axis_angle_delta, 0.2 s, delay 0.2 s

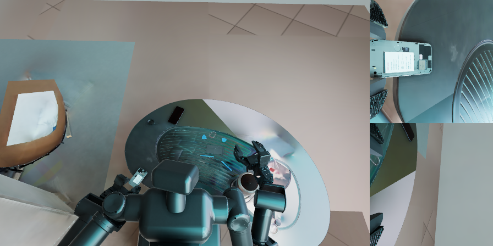R 370 -337 212, 93 25 -28, 25 -97 -1, 82. L 181 269 10, 55 -34 -76, -53 -85 -1, 59. Camera -109 -35 1261, 49 1 -87, 3 -100 0

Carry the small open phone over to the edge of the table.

left position: 0.4 -0.2 0.0; rotation: -0.17 0.83 0.53 0.1; gripper: 1.9
